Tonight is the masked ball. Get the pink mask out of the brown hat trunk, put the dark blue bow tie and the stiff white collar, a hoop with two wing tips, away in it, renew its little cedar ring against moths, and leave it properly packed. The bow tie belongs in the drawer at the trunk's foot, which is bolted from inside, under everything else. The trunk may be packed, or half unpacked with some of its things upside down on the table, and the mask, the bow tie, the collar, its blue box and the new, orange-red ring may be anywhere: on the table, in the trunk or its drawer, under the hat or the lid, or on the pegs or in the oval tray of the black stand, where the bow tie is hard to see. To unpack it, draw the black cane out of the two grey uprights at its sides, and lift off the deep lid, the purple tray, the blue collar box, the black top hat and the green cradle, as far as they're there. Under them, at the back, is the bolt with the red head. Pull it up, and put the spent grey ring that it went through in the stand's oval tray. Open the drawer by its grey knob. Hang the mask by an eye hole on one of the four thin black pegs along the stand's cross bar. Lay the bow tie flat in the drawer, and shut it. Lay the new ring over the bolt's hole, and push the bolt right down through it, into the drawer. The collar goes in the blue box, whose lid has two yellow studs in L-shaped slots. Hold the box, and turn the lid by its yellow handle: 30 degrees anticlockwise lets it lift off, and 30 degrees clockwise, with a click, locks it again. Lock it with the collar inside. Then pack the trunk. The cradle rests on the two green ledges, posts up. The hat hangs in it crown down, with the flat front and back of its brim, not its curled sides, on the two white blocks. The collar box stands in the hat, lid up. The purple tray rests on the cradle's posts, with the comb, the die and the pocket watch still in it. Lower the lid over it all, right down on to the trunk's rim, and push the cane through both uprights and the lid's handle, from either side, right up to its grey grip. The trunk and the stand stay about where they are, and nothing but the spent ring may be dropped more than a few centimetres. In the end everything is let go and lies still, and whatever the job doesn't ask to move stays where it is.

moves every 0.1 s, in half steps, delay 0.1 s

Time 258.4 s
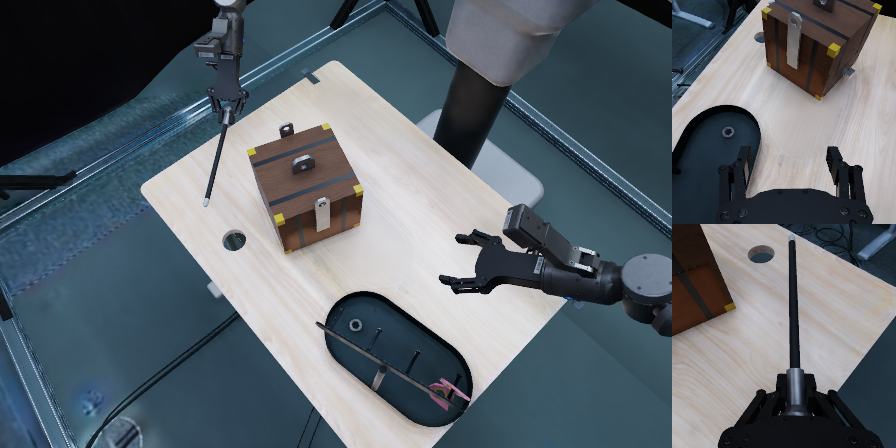C563 R441702418494560420400501508016e487612517 L546669320424554537544501590071e659597331

R509460559499480501490
R506460559499480501490
R506450571499476501490
R509440582497470503490
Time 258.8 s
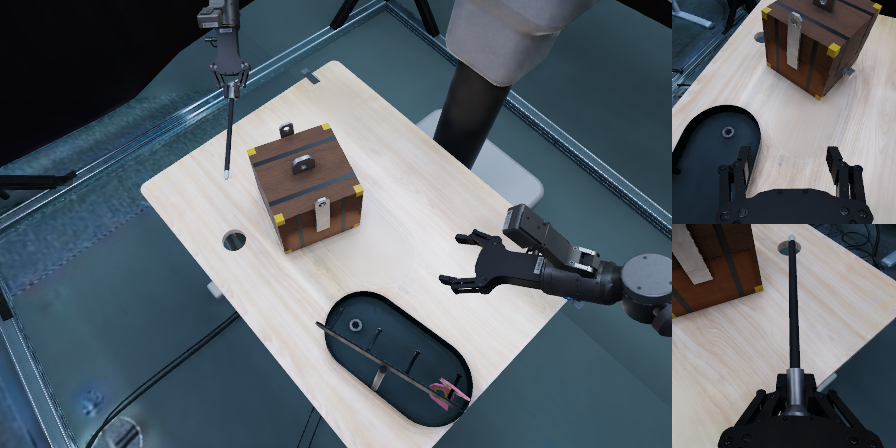C563 R446694431508559420400502491016e489606522 L546669320424554537544501590071e659597331

R515428573496468504490
R525424561497468503490
R532436542496470501490
R533452532497472503490
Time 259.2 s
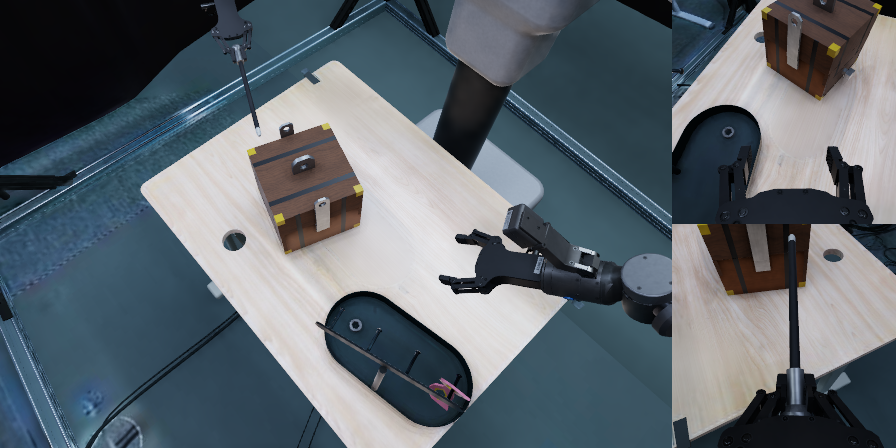C563 R452681444527557423405501468016e492601527 L546669320424554537544501590071e659597331

R521474510499484501490
R507486490
R505494483
R506494486
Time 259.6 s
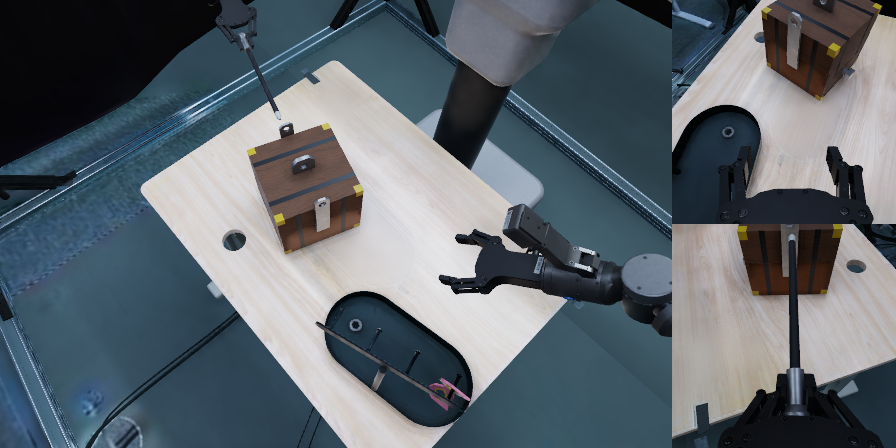C563 R455679445532557424408500462016e493599527 L546669320424554537544501590071e659597331

R506494486
R504494484
R501494490
R500494494
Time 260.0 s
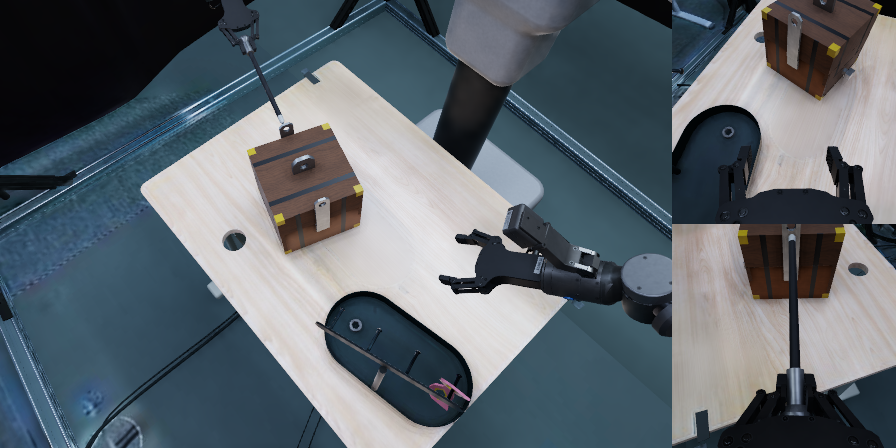C563 R456679443532557424408500461016e493599527 L546669320424554537544501590071e659597331

R499494496
R497494497
R497494497
R497494497
R497494497
R497494497
R497496497
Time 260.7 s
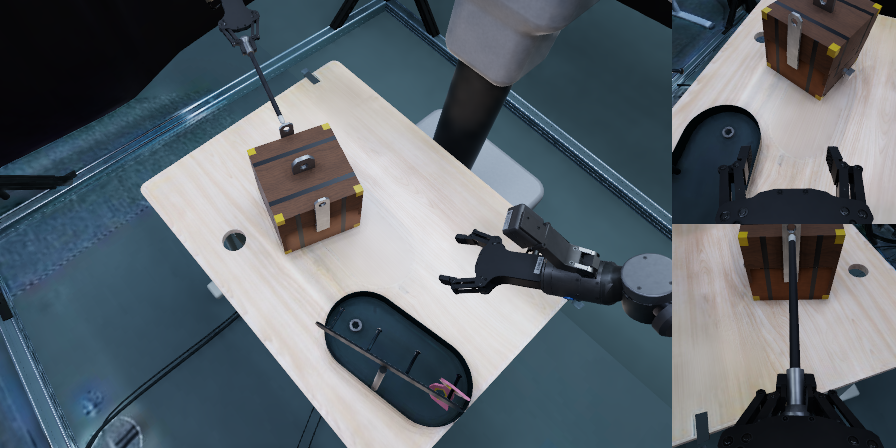C563 R456678442532557424408500461016e493599527 L546669320424554537544501590071e659597331

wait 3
R501496496499498501490
R503494491
R503494489501498501490
R504498487
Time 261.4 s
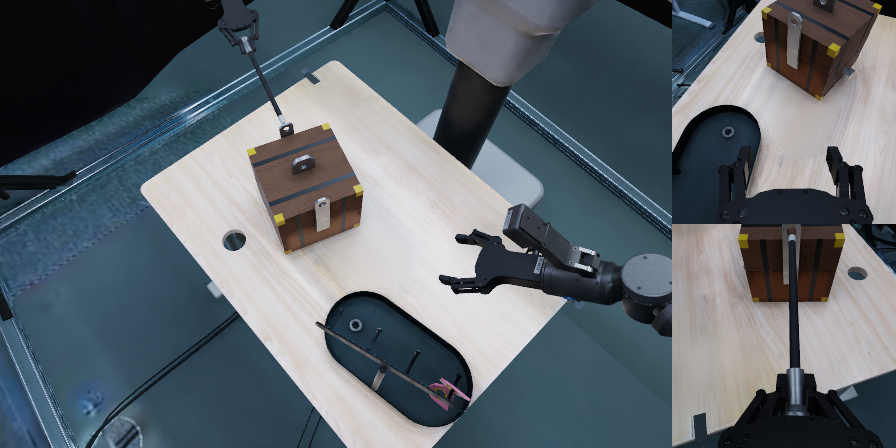C563 R456677441532558425408500461016e493599527 L546669320424554537544501590071e659597331

R506498486
R507498487
R503498491
R503498491
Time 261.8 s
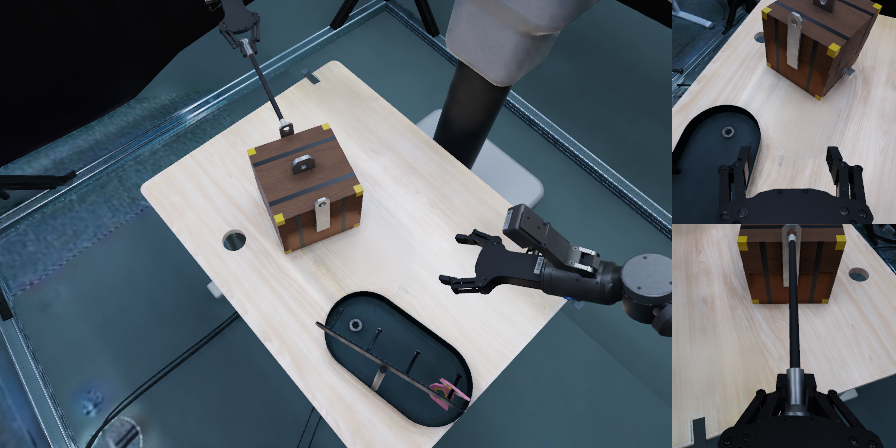C563 R457677439532558425408499460016e492599527 L546669320424554537544501590071e659597331

R506500489
R507500487
R506500491
R504498490
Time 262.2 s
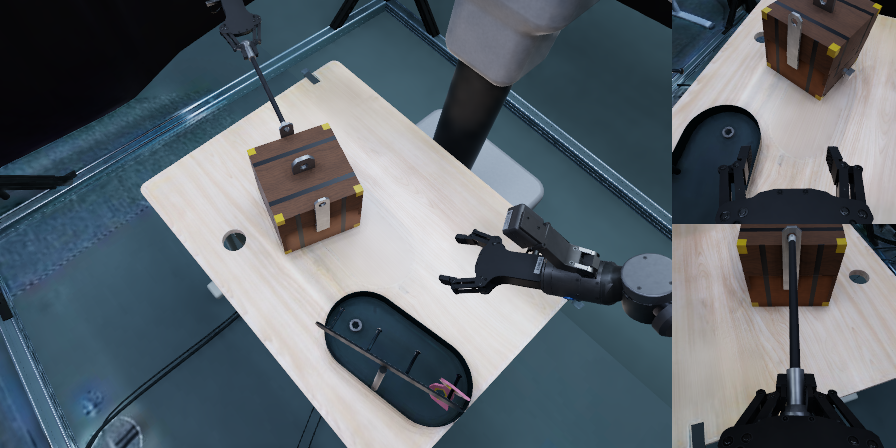C563 R458677438532558425408499460016e492599527 L546669320424554537544501590071e659597331

R504498487
R506498486
R504500493
R501500496
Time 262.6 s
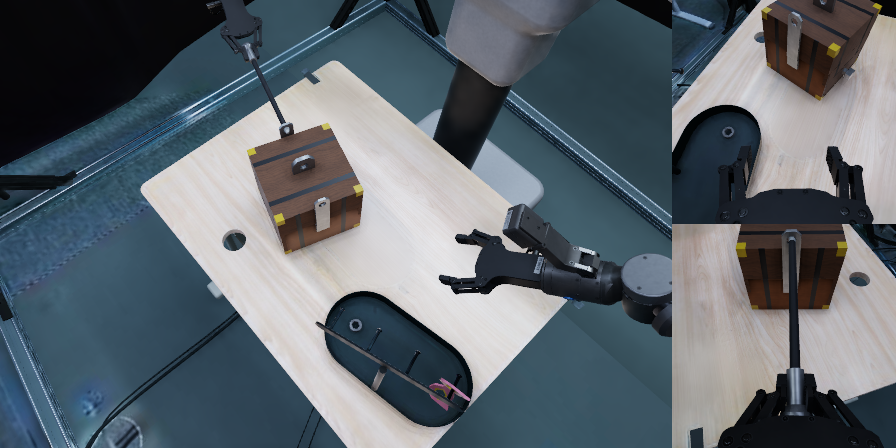C563 R459677436532558425408499460016e492600527 L546669320424554537544501590071e659597331

hold
hold
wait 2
R510500476
R521500453
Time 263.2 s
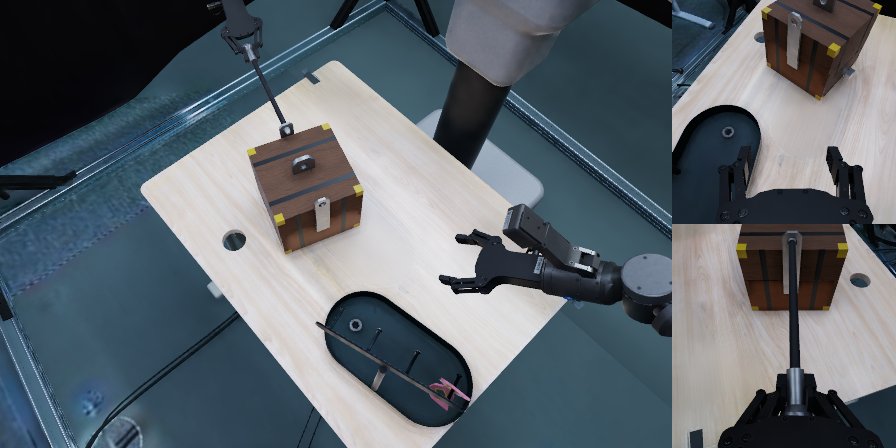C563 R459678434532558425408500461016e492600526 L546669320424554537544501590071e659597331

R529496439
R529496439
R528496437
R528496437
